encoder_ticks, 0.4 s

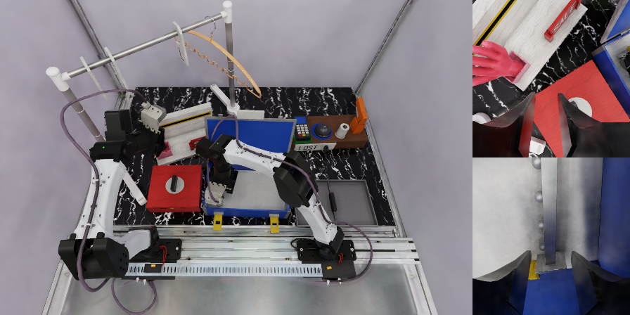R joints 55 129 108 -70 -11 -112, 250 59 42, -16 7 -98, 21 98 4, 46. L joints 3 65 64 -44 25 25, 300 268 224, 67 -38 -64, -52 -86 -2, 25. Camera -171 12 947, 50 0 -86, 0 -100 0
2679,3513,3274,1246,1927,769,46,2080,2792,2781,1543,2329,2328,25

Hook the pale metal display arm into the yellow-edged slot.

2682,3515,3232,1280,1933,772,47,2080,2792,2781,1543,2329,2328,25
